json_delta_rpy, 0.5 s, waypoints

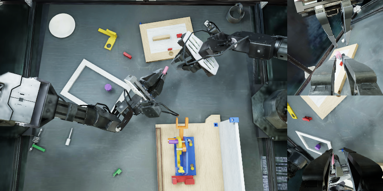R 135 -99 112, 1 57 -82, -54 -69 -48, 17. L 107 -54 107, 72 -69 1, -54 -57 -63, 8. Camera -122 3 857, 20 0 -98, 1 -100 0

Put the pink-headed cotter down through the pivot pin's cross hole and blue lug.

{"right": {"position": {"x": -17.9, "y": -7.8, "z": 35.4}, "rotation": {"roll": 11.6, "pitch": -0.2, "yaw": 13.5}}, "left": {"position": {"x": -57.5, "y": 1.7, "z": 98.3}, "rotation": {"roll": 11.2, "pitch": -35.4, "yaw": -18.8}, "grip": 0.02}}
